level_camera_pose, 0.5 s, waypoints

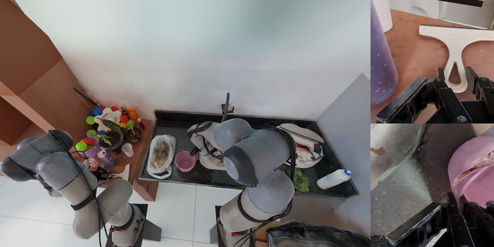R 15 982 517, -48 88 5, -62 -30 -72, 9. L -567 1075 400, 82 51 24, 28 0 -96, 35. Camera 1058, -2 78 63, 100 3 0
R504745379452588505438470428009 L358769350582551524528500404035

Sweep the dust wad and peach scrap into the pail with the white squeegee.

R504746379453588504438470428032 L358769350582551524528500404054
